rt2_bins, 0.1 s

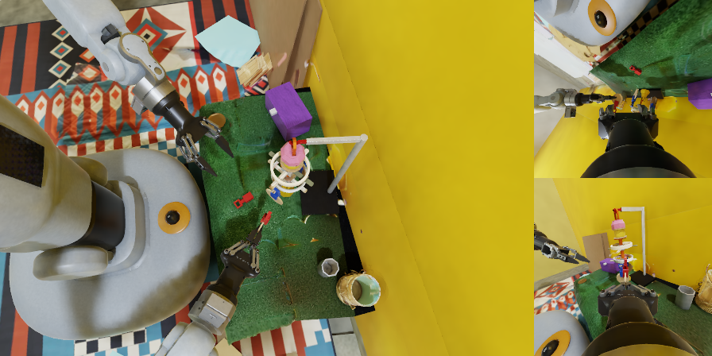R 434 -108 132, 57 74 -35, 75 -64 -15, 2. L 374 44 191, 52 -69 -50, 62 71 -33, 70. Camera 422 -247 848, 7 34 -94, 98 -19 0

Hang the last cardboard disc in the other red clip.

0 146 128 120 127 125 137 255 127 145 119 135 149 140 75
